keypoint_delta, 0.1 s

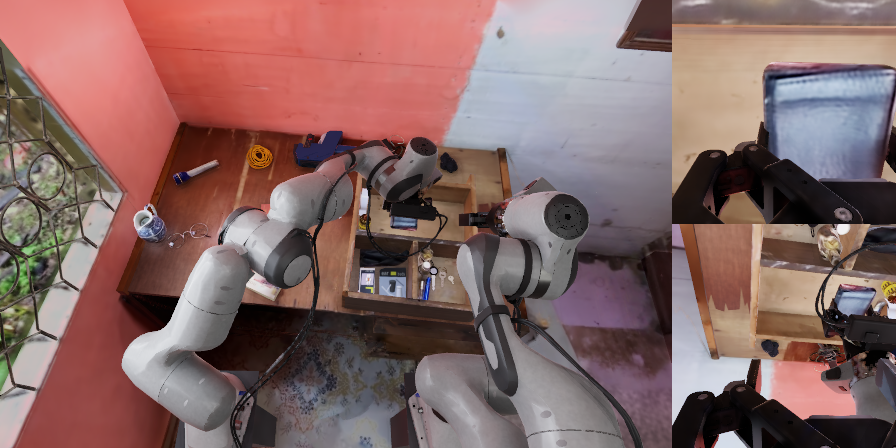R 345 832 481, -1 87 49, -100 -1 0, 88. L 214 1130 670, -1 100 0, -99 -1 14, 80. Camera 1224, 0 87 49, 100 0 0

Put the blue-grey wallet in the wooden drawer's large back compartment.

L500536501513499498486499501
